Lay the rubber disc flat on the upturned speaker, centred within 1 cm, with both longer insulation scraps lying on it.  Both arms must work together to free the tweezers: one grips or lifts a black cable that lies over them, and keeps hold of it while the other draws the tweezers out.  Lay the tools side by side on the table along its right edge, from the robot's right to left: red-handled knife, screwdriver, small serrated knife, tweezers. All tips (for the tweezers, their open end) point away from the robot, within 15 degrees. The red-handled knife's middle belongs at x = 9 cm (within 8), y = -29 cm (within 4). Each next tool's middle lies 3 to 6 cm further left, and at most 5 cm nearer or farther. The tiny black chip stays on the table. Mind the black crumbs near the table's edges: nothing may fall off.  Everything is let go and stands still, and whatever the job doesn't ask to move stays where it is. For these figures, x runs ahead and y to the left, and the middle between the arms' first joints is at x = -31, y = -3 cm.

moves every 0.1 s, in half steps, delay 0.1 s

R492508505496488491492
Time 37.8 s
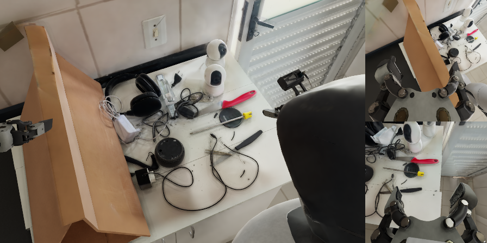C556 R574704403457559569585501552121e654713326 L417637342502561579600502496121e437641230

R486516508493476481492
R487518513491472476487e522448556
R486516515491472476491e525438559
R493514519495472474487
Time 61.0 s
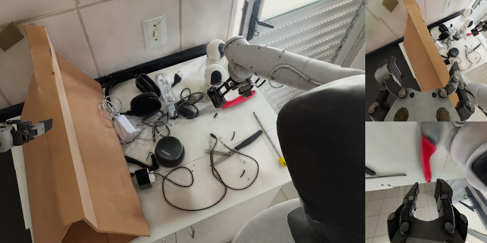C556 R553726431519595524458486590039e597646363 L417637342502561579600502496121e437641230

R508564510504506486500
R504542505502502492500
R502526504
R502516504
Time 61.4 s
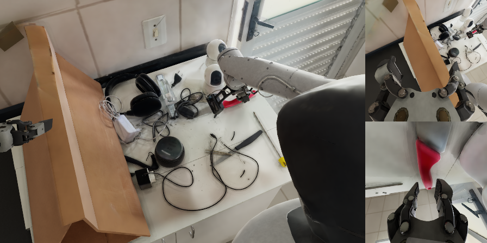C556 R555736433526593526459487590039e592654363 L417637342502561579600502496121e437641230

R502512504
R499506502500500500462
R498502499500500500462
R498500499500500500471
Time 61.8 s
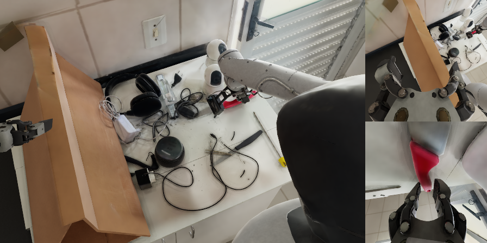C556 R556737434526593526459486590030e591655363 L417637342502561579600502496121e437641230

R498500499500500500471
R498500499500500500471
R511498502
R524494507
R545494518
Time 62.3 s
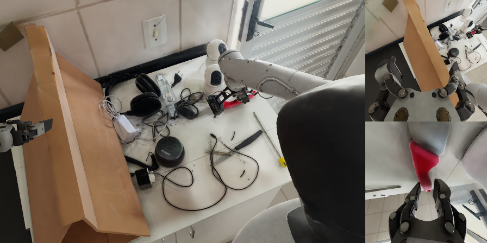C556 R557737434526593526459487590030e593654363 L417637342502561579600502496121e437641230

R555496524
R561494523
R556494520
R540494515
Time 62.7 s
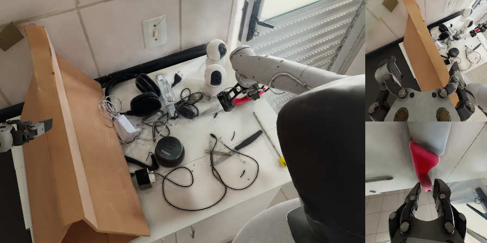C556 R566737437526593526459486590030e599652365 L417637342502561579600502496121e437641230

R527462505
R521430496
R513442501
R505476503
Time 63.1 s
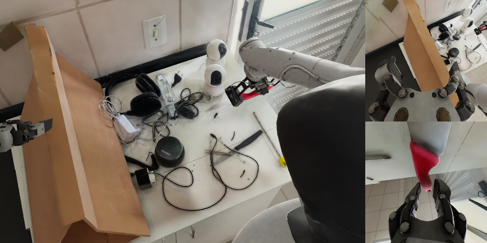C556 R571729438526593526459486590030e605647365 L417637342502561579600502496121e437641230

hold
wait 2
R510500471500516500490
R521498442500530500490
R517496452498522499490
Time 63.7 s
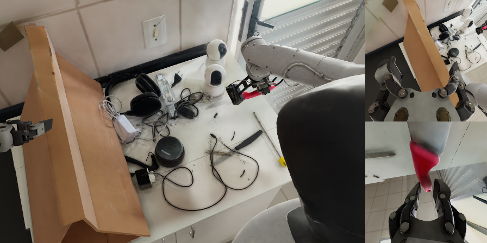C556 R573728434528593524467486593030e607644365 L417637342502561579600502496121e437641230

R519494453500524500490
R524494442500532500490
R518496455498522499490
R518496455500522500490
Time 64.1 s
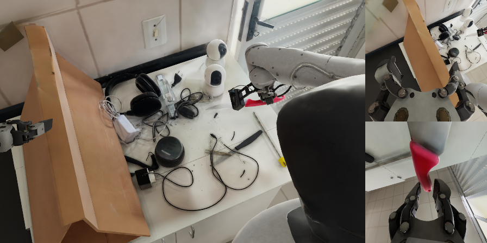C556 R577728423532593517485487598030e611639364 L417637342502561579600502496121e437641230

R522496441502532501490e512464488
R518496455500522500490e503464488
R519492460502524497490
R518494443501534498490
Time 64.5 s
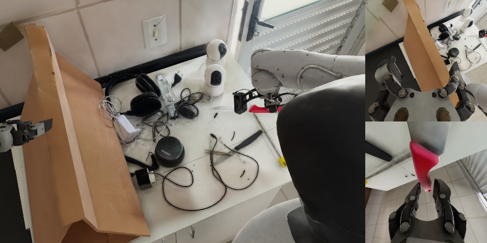C556 R581727412535593511507486599030e615633363 L417637342502561579600502496121e437641230

R520498435500538500490
R524498442500538500490
R521498445500538500490e504470486
R519498449500540500490e498468485
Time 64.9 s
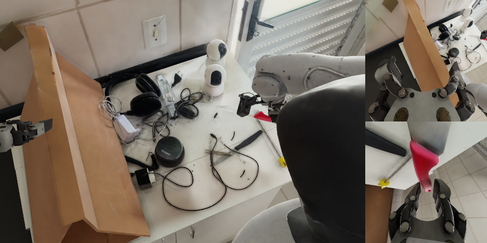C556 R584727401536593501531487594030e617630361 L417637342502561579600502496121e437641230

R519496458502538497490
R516498458501538498490
R516500458500538500490
R518500459500540500490
